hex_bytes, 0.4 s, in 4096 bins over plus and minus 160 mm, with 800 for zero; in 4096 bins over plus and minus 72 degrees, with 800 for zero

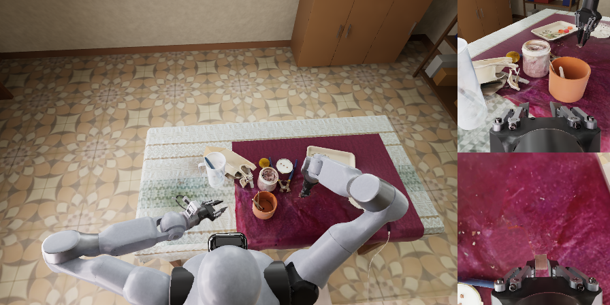R 360 1202 543, 0 100 1, -33 1 -94, 20. L -27 1133 465, 64 57 51, 62 0 -78, 35. Camera 1281, 0 83 55, 100 0 0

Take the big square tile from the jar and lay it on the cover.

AD18E1A357FE805892FFF80080080080080080099E
